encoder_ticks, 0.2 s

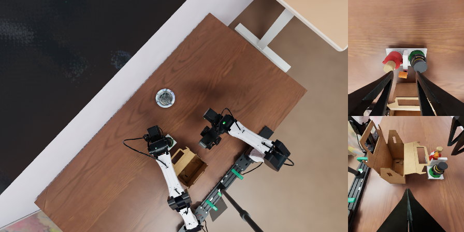R joints 5 88 60 -59 -50 -84, 255 -104 169, -1 76 -65, 100 0 -2, 0. L joints -27 135 134 -86 -2 -23, 419 49 138, 5 1 -100, -7 -100 -2, 43. Camera 358 -5 1345, 10 -9 -99, -75 -66 -1
2103,3044,2736,1372,1478,1091,0,1736,3588,3573,1071,2025,1787,43

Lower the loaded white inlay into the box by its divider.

2103,3044,2736,1372,1478,1091,0,1737,3575,3541,1096,2027,1788,31
